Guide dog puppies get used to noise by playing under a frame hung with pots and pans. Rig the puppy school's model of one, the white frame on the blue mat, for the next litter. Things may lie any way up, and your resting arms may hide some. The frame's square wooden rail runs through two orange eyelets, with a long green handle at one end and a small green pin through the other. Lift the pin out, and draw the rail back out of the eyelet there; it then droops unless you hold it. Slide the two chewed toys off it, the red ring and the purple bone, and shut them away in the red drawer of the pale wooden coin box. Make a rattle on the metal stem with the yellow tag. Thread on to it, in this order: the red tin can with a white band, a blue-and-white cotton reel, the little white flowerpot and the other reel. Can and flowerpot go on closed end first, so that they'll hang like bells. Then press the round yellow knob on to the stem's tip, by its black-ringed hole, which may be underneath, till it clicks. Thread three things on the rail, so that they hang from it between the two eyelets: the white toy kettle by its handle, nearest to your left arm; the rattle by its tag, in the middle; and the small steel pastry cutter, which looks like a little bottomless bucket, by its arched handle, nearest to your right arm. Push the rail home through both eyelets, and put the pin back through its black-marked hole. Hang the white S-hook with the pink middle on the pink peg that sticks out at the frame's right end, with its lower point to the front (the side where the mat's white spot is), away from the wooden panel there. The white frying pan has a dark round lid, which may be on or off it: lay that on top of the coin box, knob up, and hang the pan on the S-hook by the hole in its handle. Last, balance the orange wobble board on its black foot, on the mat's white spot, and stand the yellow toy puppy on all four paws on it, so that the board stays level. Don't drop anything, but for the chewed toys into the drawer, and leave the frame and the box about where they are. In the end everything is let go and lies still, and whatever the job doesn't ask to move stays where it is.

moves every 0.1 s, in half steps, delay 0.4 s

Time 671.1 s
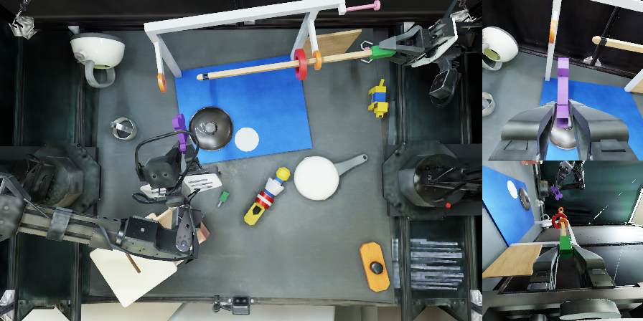C587 R565661317401499485501400501020 L468670268495551586404522482012

L481536420464498486490
L481536416462498486490
L481534416462498486490
L480536412462496488490
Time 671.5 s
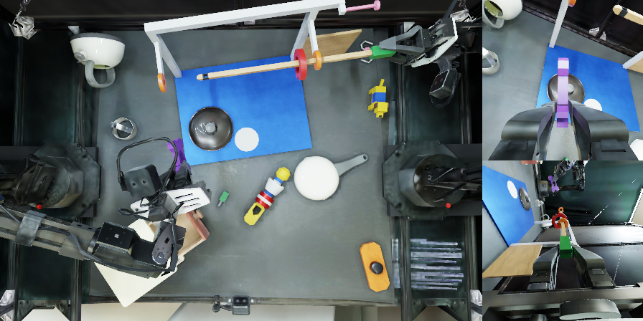C587 R565661317401499485501400501020 L467673255505569572409533474012

L479536409461496490490
L479538409463496492490
L477538409462496494490
L482536435475498501490
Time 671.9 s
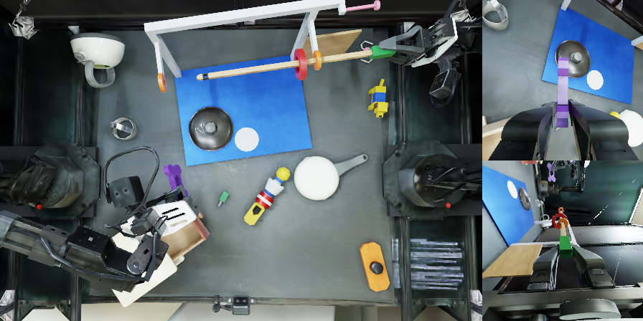C587 R565661317401499485501400501020 L465674241515583553415538463012

L481540438475496503490
L479546428469494501490
L481544438477496503490
L488560463487498505490
